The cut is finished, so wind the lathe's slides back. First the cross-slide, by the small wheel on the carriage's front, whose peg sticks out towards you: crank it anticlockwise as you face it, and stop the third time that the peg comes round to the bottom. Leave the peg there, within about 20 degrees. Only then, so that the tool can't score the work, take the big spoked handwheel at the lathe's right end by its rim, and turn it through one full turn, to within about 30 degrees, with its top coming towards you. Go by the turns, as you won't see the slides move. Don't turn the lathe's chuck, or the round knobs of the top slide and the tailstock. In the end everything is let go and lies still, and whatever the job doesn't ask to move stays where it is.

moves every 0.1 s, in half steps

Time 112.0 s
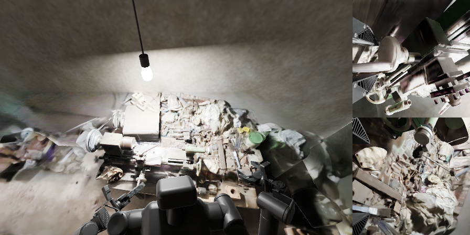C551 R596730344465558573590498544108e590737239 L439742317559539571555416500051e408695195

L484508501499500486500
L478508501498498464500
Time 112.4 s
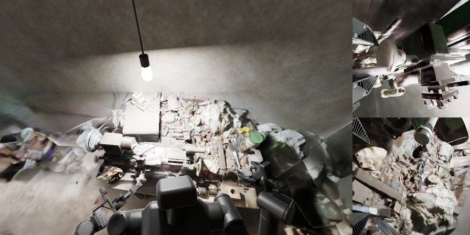C551 R596730344465558573590498544108e590737239 L436742317567522571531405501051e402698199

L476520501494496452500
L480526501494496452500
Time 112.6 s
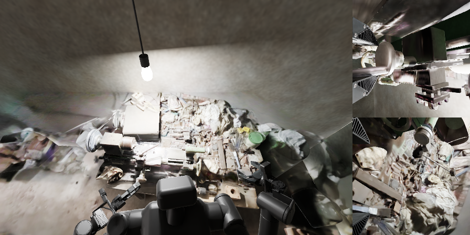C551 R596730344465558573590498544108e590737239 L435743318570510571513401502051e398701201

L484532501494496452500
L490534501492498454500
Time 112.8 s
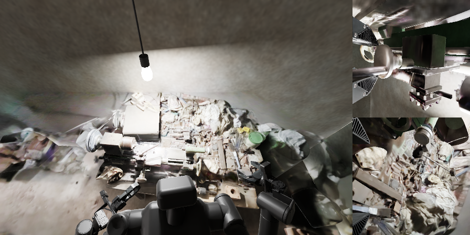C551 R596730344465558573590498544108e590737239 L433744318570498572495400503051e395705205

L494536498492498454500
L504536498492498454500
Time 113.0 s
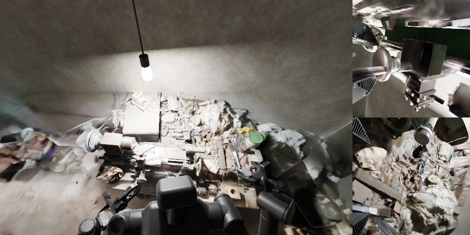C551 R596730344465558573590498544108e590737239 L433746318568488572478403504051e392709208

L510534497492498452500
L524528495494500452500
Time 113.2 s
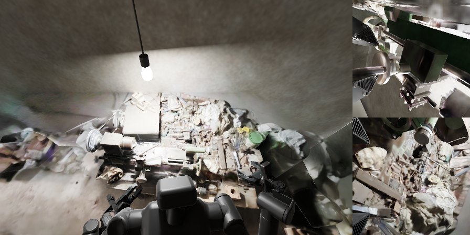C551 R596730344465558573590498544108e590737239 L433748318564477573461408505051e392714211

L534522494494500452500
L542510494493500450500
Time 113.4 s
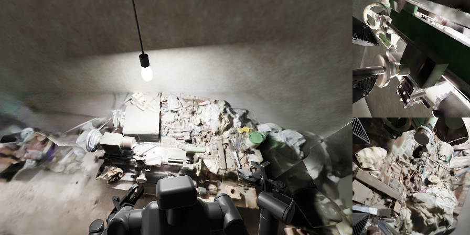C551 R596730344465558573590498544108e590737239 L436749318558467575445417506051e393719213

L548502494493502450500
L540500494496504462500
